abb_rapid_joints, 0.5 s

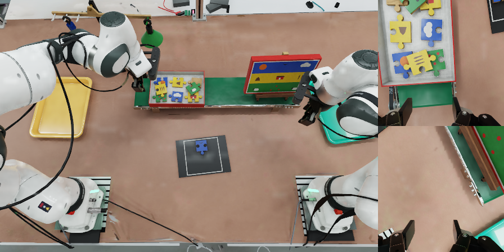R joints 52 -43 -31 -164 -24 122 -20, 284 -399 207, -3 2 -100, 88 -47 -3, 61. L joints -29 0 -3 -130 -2 130 65, 440 244 210, -1 -3 -100, -100 9 1, 62. Camera -39 29 1042, 32 3 -95, -1 -100 -3
T_ROB_R: MoveAbsJ [51.7,-42.5,-31.0,-163.9,-23.7,122.5,-19.8], vmax, fine, tool0;
T_ROB_R: g_MoveTo 60.8;
T_ROB_L: MoveAbsJ [-29.3,0.0,-2.5,-129.5,-2.3,130.2,65.0], vmax, fine, tool0;
T_ROB_L: g_MoveTo 61.8;

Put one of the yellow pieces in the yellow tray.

T_ROB_R: MoveAbsJ [52.0,-42.7,-30.9,-163.1,-25.7,121.7,-16.8], vmax, fine, tool0;
T_ROB_R: g_MoveTo 61.4;
T_ROB_L: MoveAbsJ [-30.3,3.7,-2.7,-124.8,0.3,129.2,89.6], vmax, fine, tool0;
T_ROB_L: g_MoveTo 61.1;
